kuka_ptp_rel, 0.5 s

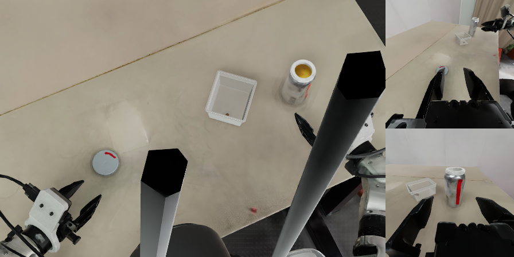R joints 6 -39 -23 24 40 -13 46, 281 -349 71, 97 20 -13, 20 -98 -1, 85. L joints -8 40 13 -35 -25 48 -56, 266 98 119, 48 -79 -37, -85 -52 1, 36. Camera -20 19 1078, 32 -12 -94, -36 -93 0

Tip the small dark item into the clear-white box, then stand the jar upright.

END
